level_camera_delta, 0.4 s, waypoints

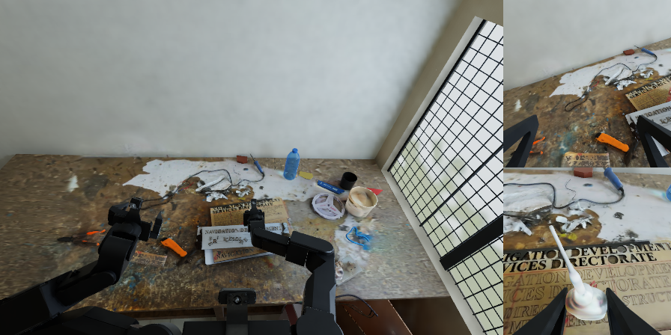R 39 1027 697, -9 53 84, 99 0 11, 38. L -319 639 430, -2 35 93, 95 30 -9, 99. Camera 1095, 3 71 70, 100 -4 0

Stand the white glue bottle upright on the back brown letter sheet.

R498510499499500500496 L500500500500500500500
